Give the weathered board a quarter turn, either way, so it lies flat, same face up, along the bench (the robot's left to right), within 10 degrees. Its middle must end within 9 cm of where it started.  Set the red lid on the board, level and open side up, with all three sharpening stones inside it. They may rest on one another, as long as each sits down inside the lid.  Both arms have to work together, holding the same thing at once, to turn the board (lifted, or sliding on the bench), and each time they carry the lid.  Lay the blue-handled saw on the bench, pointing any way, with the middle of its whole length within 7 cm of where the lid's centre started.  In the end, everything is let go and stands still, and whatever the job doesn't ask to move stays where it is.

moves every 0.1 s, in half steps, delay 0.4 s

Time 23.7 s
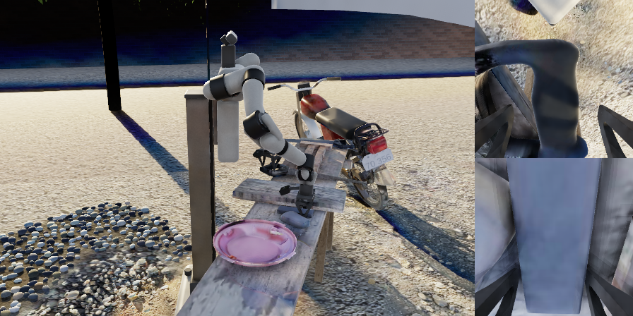C520 R573713650500600501530499595060e520605613 L544709775500600500427500568075e511587815

R500496500
R500496500
R500496498
R500494498 L500506498
R500492498498504500500 L500514498
R500494498498504500465 L498510498500500502460
R502496496498502500465 L498502500500500502460
R502496494498502500479 L500498500500500500460
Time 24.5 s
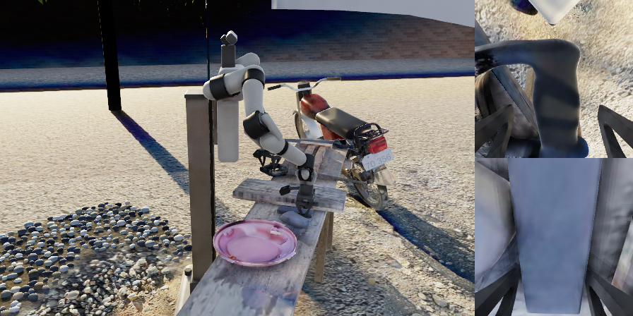C520 R573713650500600501530499595060e520605613 L545710775500600500427500569075e512587815

R500496496498502500480 L500498500500500500460
R502496496498502500480 L498500500500500502463
R502496496500502498480 L498498500500500500464
R502498498 L500498500500500500463
